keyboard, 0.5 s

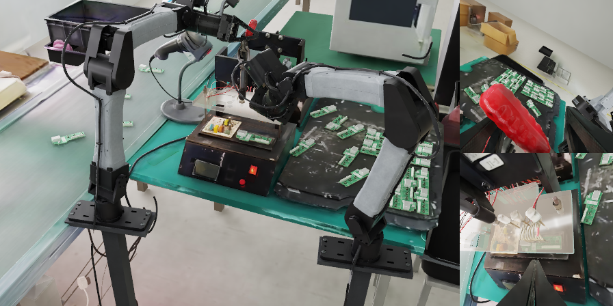R 100 667 1131, -7 66 75, 87 41 -27, 0. L 62 523 1268, 97 19 -13, -4 -41 -91, 58. Camera 883, 0 58 82, 100 0 0

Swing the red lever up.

R> d1 f3 w5 i1 e1 j1 L> a17 r2 s32 i28 e1 l2
